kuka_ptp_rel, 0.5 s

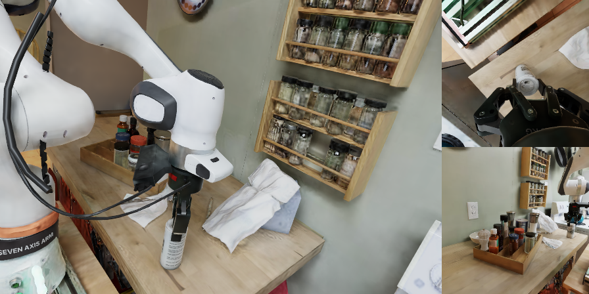R joints -80 -48 67 -169 60 126 -33, 258 -128 101, -3 3 -100, 57 82 0, 52. Camera -74 -515 520, 69 62 -37, 71 -68 18

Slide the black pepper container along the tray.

PTP_REL {A1 -0.23, A2 -0.53, A3 0.39, A4 0.03, A5 0.30, A6 -0.15, A7 0.14}
GRIP(68.2)
